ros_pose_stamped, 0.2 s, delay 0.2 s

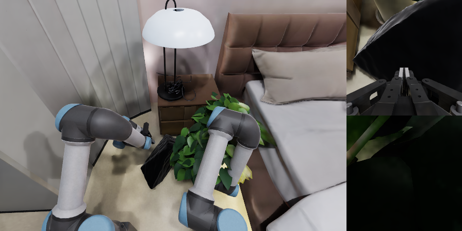R 434 -76 79, 29 81 -52, 88 -44 -20, 1. L 580 94 168, -2 -59 -81, -100 4 -1, 1. Camera -105 -23 1187, 68 -3 -73, -4 -100 0
right_pose: {position: {x: 0.4344, y: -0.0764, z: 0.0789}, orientation: {x: -0.766, y: -0.414, z: -0.365, w: 0.329}}
right_gripper: {position: 0.0012}
left_pose: {position: {x: 0.5796, y: 0.0940, z: 0.1682}, orientation: {x: 0.658, y: -0.686, z: 0.217, w: 0.222}}
left_gripper: {position: 0.0013}

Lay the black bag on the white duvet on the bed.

right_pose: {position: {x: 0.4564, y: -0.0912, z: 0.0645}, orientation: {x: -0.773, y: -0.377, z: -0.428, w: 0.278}}
right_gripper: {position: 0.0004}
left_pose: {position: {x: 0.5796, y: 0.0940, z: 0.1681}, orientation: {x: 0.659, y: -0.685, z: 0.217, w: 0.222}}
left_gripper: {position: 0.0002}
